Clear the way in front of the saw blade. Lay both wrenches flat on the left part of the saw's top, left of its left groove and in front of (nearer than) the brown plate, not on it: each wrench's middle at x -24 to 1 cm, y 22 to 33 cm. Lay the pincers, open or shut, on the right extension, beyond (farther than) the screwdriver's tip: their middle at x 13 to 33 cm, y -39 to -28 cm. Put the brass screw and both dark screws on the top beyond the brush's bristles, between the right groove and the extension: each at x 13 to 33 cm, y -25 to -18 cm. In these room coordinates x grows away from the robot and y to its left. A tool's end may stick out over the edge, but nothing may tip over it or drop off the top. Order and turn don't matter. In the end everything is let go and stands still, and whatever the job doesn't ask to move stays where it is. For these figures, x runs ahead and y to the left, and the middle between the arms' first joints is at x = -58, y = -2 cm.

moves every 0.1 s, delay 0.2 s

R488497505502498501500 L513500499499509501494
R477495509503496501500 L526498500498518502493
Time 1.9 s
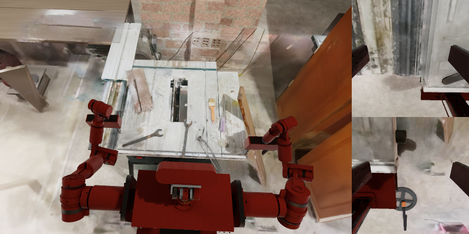C563 R615788334501600498600499497094e642759301 L411785365501600502600499498094e407759321

R460493510505493501500 L536498499497524502487
R449492509506491501500e474495522 L541497498496528503490
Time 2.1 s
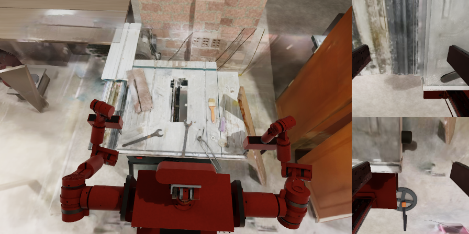C563 R610787336499600500600501500094e639759303 L417785364500600500599500486089e409759322

R444494504508488502500e474496518 L543497498496530503487
R443495499509486502500 L543498499496530503489
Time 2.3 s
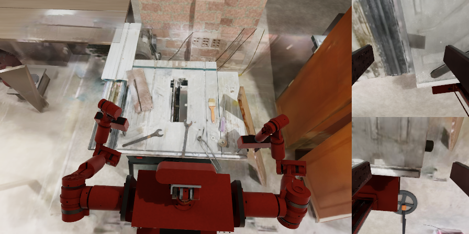C563 R599785338499600504600501506094e634758307 L425785363497600497594502466080e413758324

R442497492511484503487 L543498498496529503486
R442498489513482504487 L544497498497529503489e510484515
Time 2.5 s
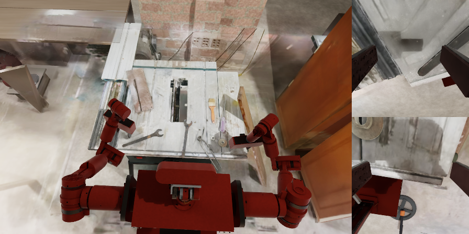C563 R587784338496599511598502517094e627758311 L435785362494600494584502446071e417756326

R445500485512483504486 L544497499497529502486e509480517
R448500483510485503490e476502502 L542497499496529503489
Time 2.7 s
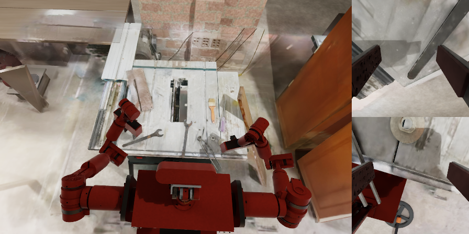C563 R574783337491598520595502531083e620759312 L445785361490599494570502428062e420753328

R462501486507489502493e484500503 L535498499497524502490
R475501491505492501500 L527498499498518502493
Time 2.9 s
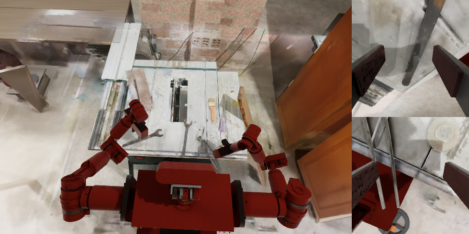C563 R563783333487596526591501541074e615760312 L453785360486599493553501415053e424750331

R489501496503497501500 L514498500499509501500e501487509
R498501499 L504498502500503500500e493491507
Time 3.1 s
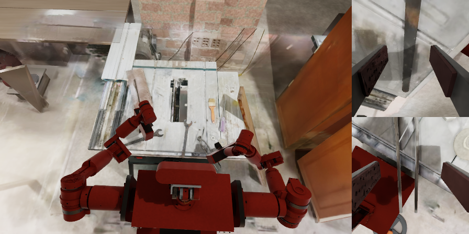C563 R557783331484594529588500547071e612760312 L459785359484598493541500409047e427747332

R502501501 L498498503
R501501501 L499498502
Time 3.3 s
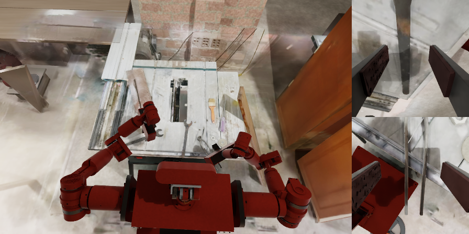C563 R555783331483594530587501549070e611761312 L460785359484598493539500408047e427745333

R501501501 L499499501
R502501502
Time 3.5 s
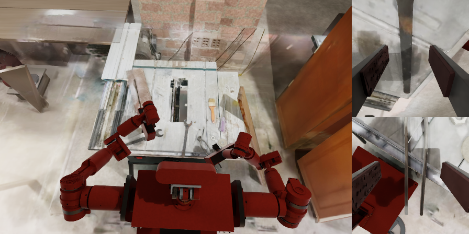C563 R555783331483594530588501548070e611761312 L460785359484598493539500408047e426745334

hold
hold
hold
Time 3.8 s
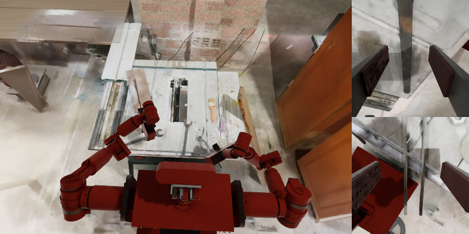C563 R556783331483594530588500548070e612761312 L460785359484598493539500408046e426745334

hold
R499508502500500499491 L497508501500500500489
R499516505500501499491 L493517501500501500489
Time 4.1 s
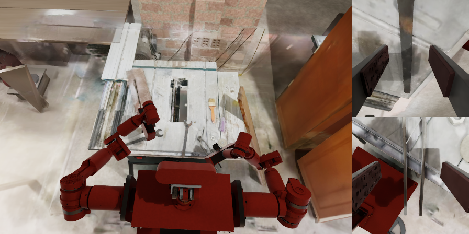C563 R556783331483594530588500548070e612761312 L460785359484598493539500408046e426745334

R499518504500501500493 L493518500500501500493
R500516502500501500495 L496515500e489503499
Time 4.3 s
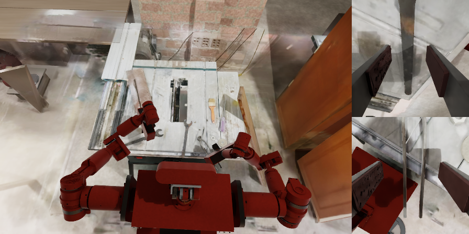C563 R555786332484594530588500547063e613762311 L459788360484598494538500408037e424746333

R500514501 L499514500e491502499
R500513501 L499513500
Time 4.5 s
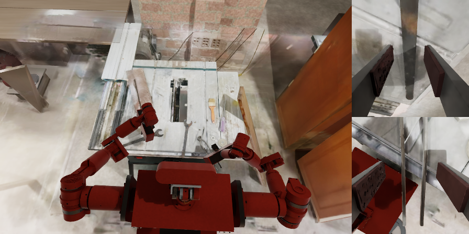C563 R555789333484594531589500547059e615763309 L458791360484599494538500407034e422747333

R501509500499500500460 L500507500
R501504500499500500461 L500502500
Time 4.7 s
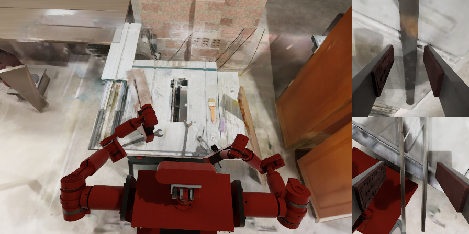C563 R555792333484594531589500546058e616764307 L458793360484599494538500407034e421748333

R500501500500499500477 L500501500500500500472
R500500500500499500484 L500501500500500500472
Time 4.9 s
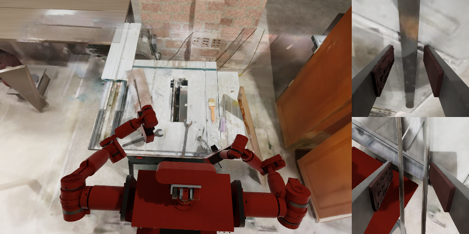C563 R555793333484594530589500546036e617765307 L458794360484599494538500407034e421748332

R500500500500500500484 L500500500500500500488
R500500500500500500484 L499500500500500500489
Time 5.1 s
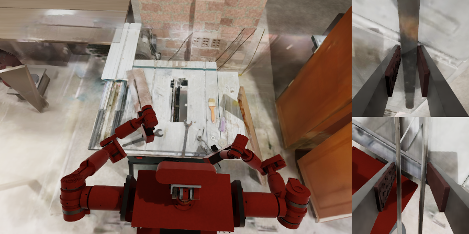C563 R555793333484594530588500547036e617765307 L458794360484599494538500407018e421748332

L500500500500500500489
L500500500500500500489
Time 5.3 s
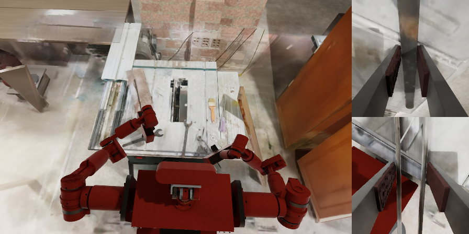C563 R555793333484594530588500547036e617765307 L458794360484599494538500407018e421748332

R501486502 L497489500
R501471504 L494478500
R504472515505506501490 L492482501500493500490
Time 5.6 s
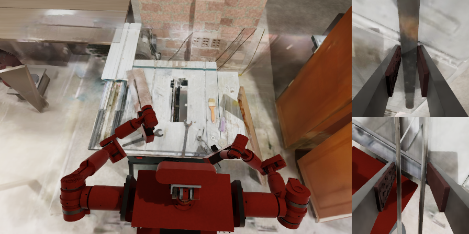C563 R556792333485595529588500547036e616763308 L458793359483598493537500407018e421747333

R507479524510513501490 L490490502500485500490
R512483538513516501490 L487495502500479500490
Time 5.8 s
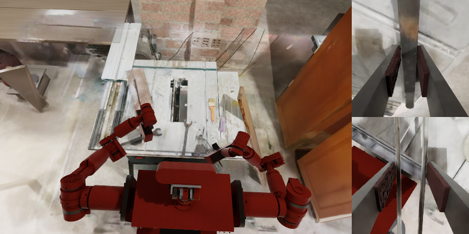C563 R557786335485594532590499544036e614761311 L456789360484598493541500409018e421747333

R514484550514516501490 L485497501500475500490e489499500
R512487558512519501490 L482498501500474500490e485500500
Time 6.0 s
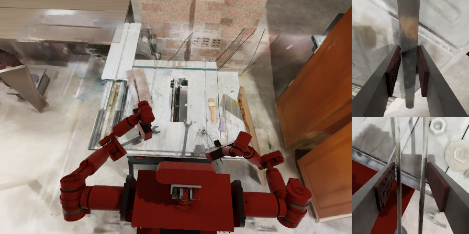C563 R559782343489590542594496533036e615759313 L454787361485599491555500416018e420746333

R507489561511521502490 L480498502500475500490
R503490562509518502490e487495506 L480499503500474500490
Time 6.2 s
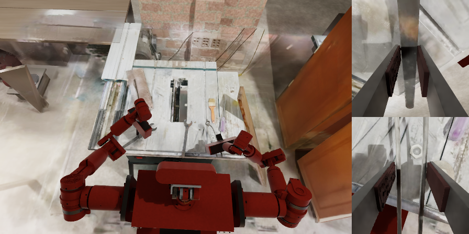C563 R563779355496586551598494519036e615757315 L450787361487598488571500429018e417747333

R501491562507514501490e482495506 L480501502500474500490
R500491562506513501490 L479502502500474500490
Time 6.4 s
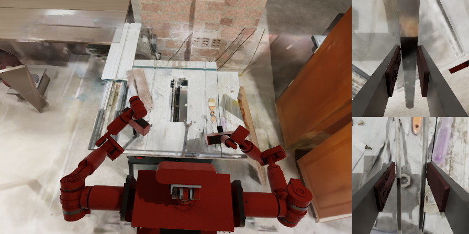C563 R564778368502582557600494504036e613756317 L446787362490598486583500444018e415747333

R500491563505514501490 L479502502500474500490e484503496
R500490563505514502490 L482502502500474500490e484503496
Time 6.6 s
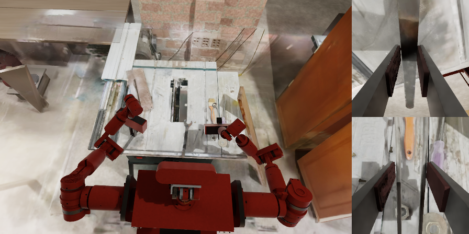C563 R565776381508580560600494494036e610754319 L441787362493598484592500462018e413749332

R500490562506513502490e470486509 L485502502500474500490
R501490561507516501490e463485507 L488506501500482500490
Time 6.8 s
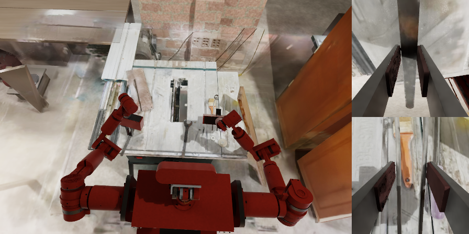C563 R565775395514578561598496483036e605750322 L437787363496598483598501481018e410749331

R501492560507518502490 L489510501500491499490
R507492556508510500490 L493514500500496499490
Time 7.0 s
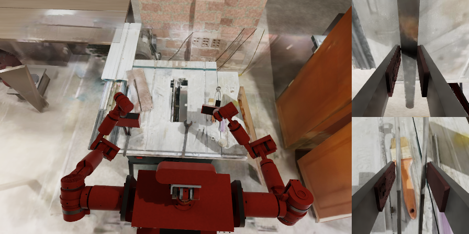C563 R567774408521575563596498471036e599746325 L435788363498598482600501496018e408751330

R513493550508502498490 L497516500
R521496546509500497490e498495502 L499510500500500501514e491500498
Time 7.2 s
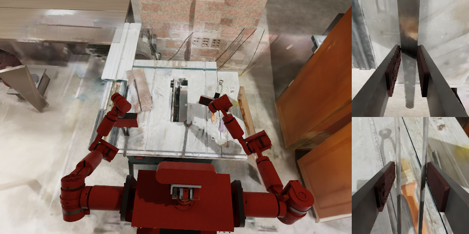C563 R567772420525572565593501463036e594742327 L433791363500598483600500499018e407752328

R526498544509500497490e500499500 L500504500500500501514e492497501
R527501540509500497490 L499501500500500500506
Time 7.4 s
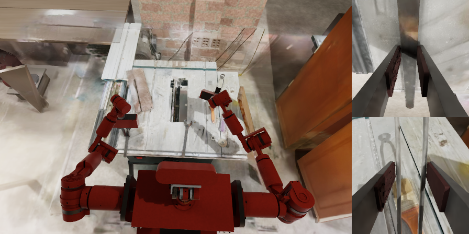C563 R572771430527566569593500463036e593740328 L433794363500598482600500499025e405753328

R526501538510500496490
R518508525506500497490
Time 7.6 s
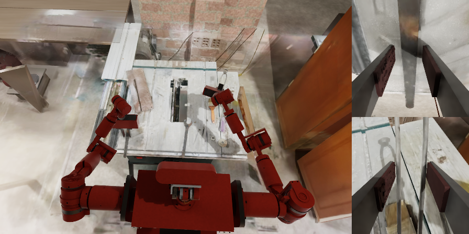C563 R578772438529562573593501463036e594740328 L433794363499598482600500499031e404752328

R509515514
R504520508
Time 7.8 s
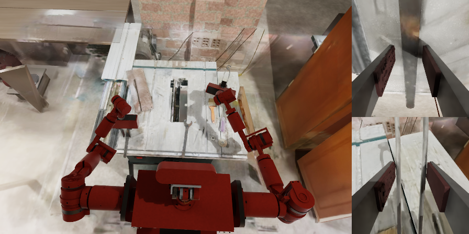C563 R584774444531557576593500463036e595739329 L433794363499598482600500499031e404752328

R502521506e491504495
R502520505e490504495
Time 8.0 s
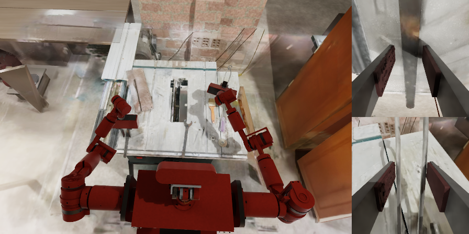C563 R585778446531557576593500462036e594739329 L433794363499598482600500499031e404752328

R501521504
R501519504
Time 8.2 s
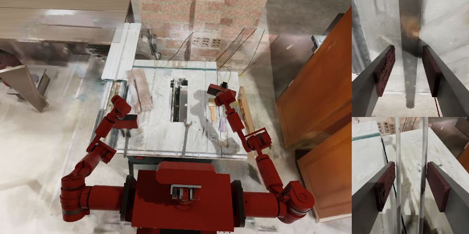C563 R585781447531556577593500463036e592739328 L433794363499598482600500499031e404752328

R501517503 Le495497502
R501516503 Le494496502
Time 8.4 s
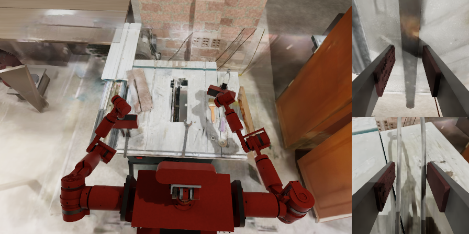C563 R586787447531557576593500462036e591739328 L433794363499598482600500499031e404752328

R500515503
R500509502501500500516
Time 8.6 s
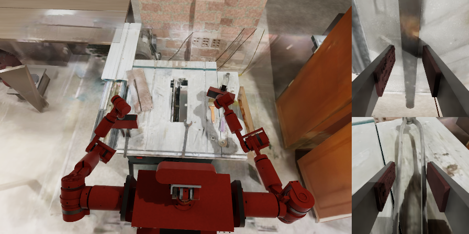C563 R586790448531557576593500462036e590739328 L433794363500598482600500499031e403752328

R500503501500500500516
R500501500500500500507
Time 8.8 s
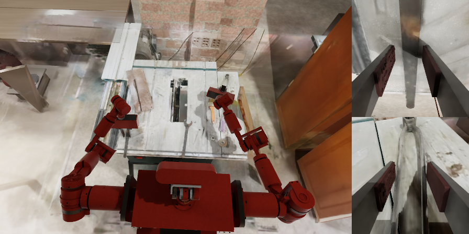C563 R586791449531556577593500462043e589738328 L432794363500598482600500499031e403752328

hold
hold
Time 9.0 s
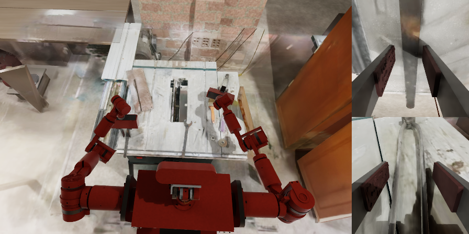C563 R586792449531556577593500462051e589738328 L433794363500598482600500499031e403752328

hold
hold
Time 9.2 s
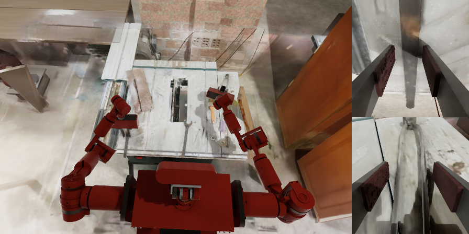C563 R586792449531556577593500463051e589738328 L433794363500598482600500499031e402752328

R497487498 L501486500
R494474496 L501472500
R482478479495497502500 L522474494499501499500
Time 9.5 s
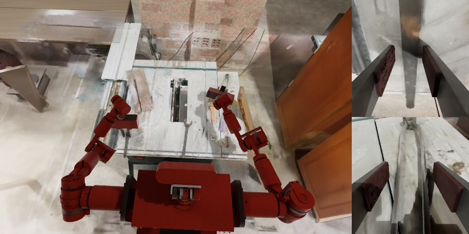C563 R585790448531556577593500463051e589738328 L432792363499598482600501499031e403750329

R472485463489494504500 L542481488497502498500
R470493454486493504500 L553490485497503497500
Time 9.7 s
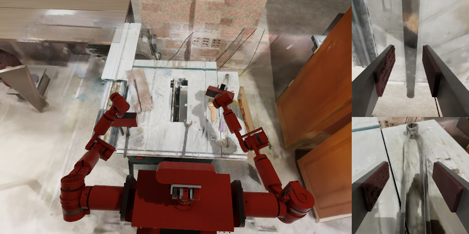C563 R582783446529558576594500465051e591741327 L436786362500598482600500500031e407749331

R468494452486492504500 L556497484497502497500e531497505
R471499449483491504500e494509492 L558500483496502498506e529495504
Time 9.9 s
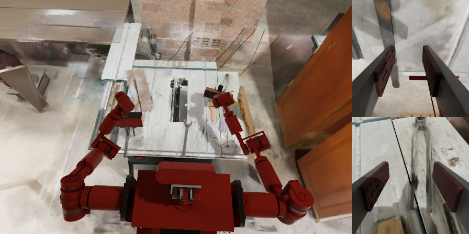C563 R574781436523566571595499470051e592744325 L447783359502598480600498498031e414748332

R475500447481490504500e492503495 L557500483496503498506
R479504447476489504500 L557499483497503497500
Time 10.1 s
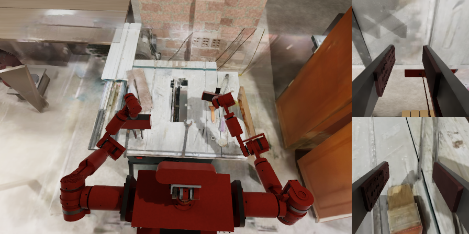C563 R568781426516575564597499476051e591745324 L459784355503597477600497497035e421747332

R482506447472487504500 L557499482497502497500
R483506448474487504483 L558500482497502497505e528487503
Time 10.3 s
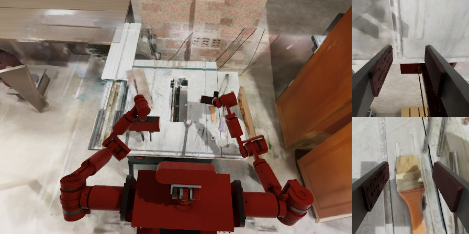C563 R563783413509586550599499485051e590744324 L471783350504596474600494495037e428746332

R483509447475488503483 L558500483497503497505e525483505
R487508459481491502488 L556499484497503498500
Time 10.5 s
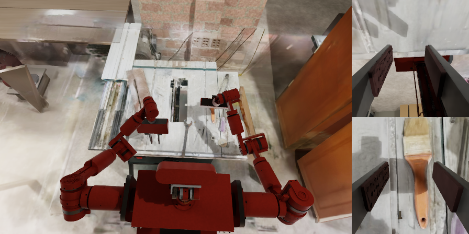C563 R559783403501594533600500495041e589741326 L483784346506596472600492494040e435744332

R491506471487494502493 L557499483496502498500
R496502486494497501500 L554499484497502497500
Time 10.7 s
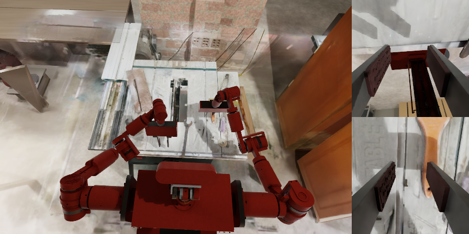C563 R556786393497598518600502502032e588739327 L495784342506595469599491492042e442741332

R498500497 L550499485497502497500e510458517
L533499490
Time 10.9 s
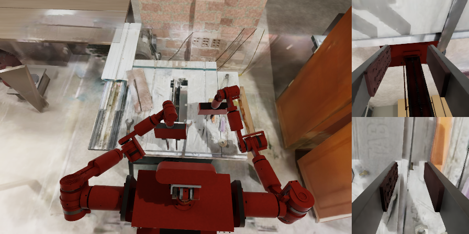C563 R555787389496599512600503504030e587738327 L507784338508594466599488491042e447735333

L519499495
L509499498
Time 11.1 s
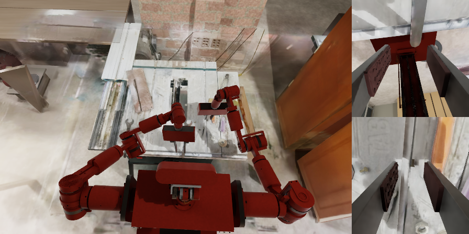C563 R555787389496599512600504504029e587738327 L515783335509593465599487490042e449728335

L502499500
hold
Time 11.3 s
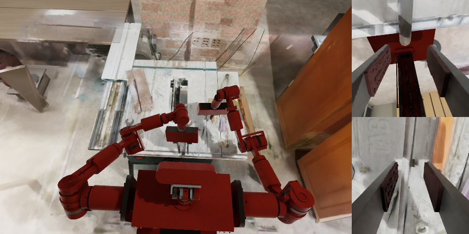C563 R555787389496599512600504504029e587738327 L517783334509593465599487490042e449724337

hold
hold
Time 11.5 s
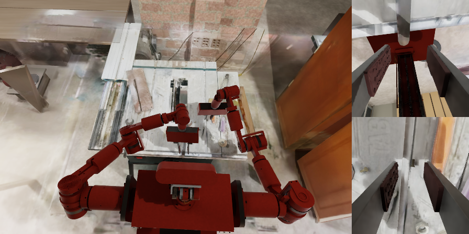C563 R555787389496599512600504504029e587738327 L517783334509593465599487490042e450723337

R501509501500500500493 L499509497
R502517502501500500493 L498519493
R502518501 L498521493499501500492
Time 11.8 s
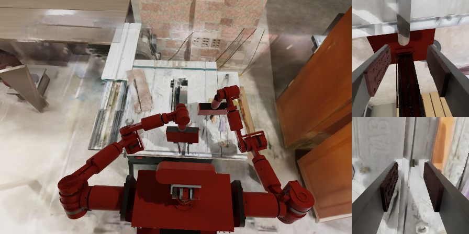C563 R554787390496599513600504505025e587739327 L517785334509593465599487490042e449725337

R501517500 L499518495499501500492e503523489
R500510500499500500492 L499516498e504521489
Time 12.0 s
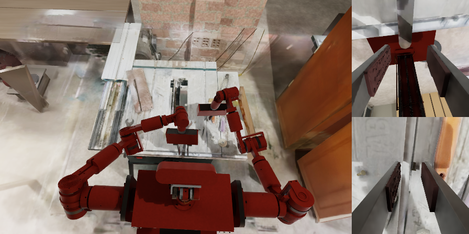C563 R554791390495599514600504505023e587740326 L516789332509593464599487490037e449728336

R500504499499500500492 L500515498
R500501500500500500481 L500509499500500500471
